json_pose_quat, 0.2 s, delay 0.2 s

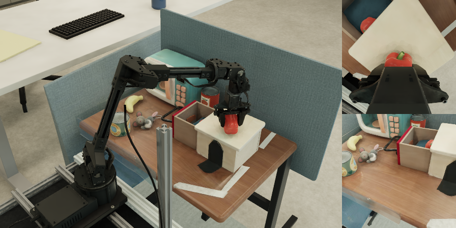R 362 -137 128, 0 0 -100, 79 -62 0, 43. Camera -337 -606 734, 58 58 -58, 71 -71 0
{"arm": {"position": [0.362, -0.137, 0.128], "rotation": [0.002, 0.899, 0.439, 0.000], "gripper": 0.043}}

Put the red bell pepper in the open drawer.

{"arm": {"position": [0.362, -0.136, 0.137], "rotation": [0.003, 0.898, 0.440, 0.000], "gripper": 0.036}}
